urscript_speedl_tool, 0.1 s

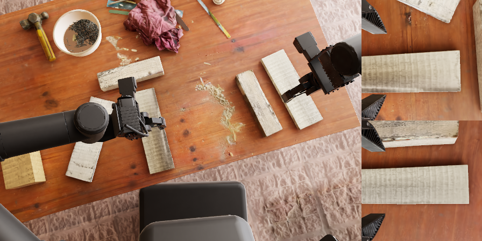R 354 882 242, 1 100 0, 91 0 40, 108. L -161 902 124, 0 100 0, 98 0 20, 107. Camera 945, -4 98 17, 100 4 0

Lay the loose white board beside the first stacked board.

speedl(in_tool([0.000, 0.000, 0.000, 0.00, 0.00, 0.00]), a=5) # right
rq_move(0) # right
speedl(in_tool([-0.012, -0.138, -0.015, -0.03, 0.00, 0.33]), a=5) # left
rq_move(0) # left
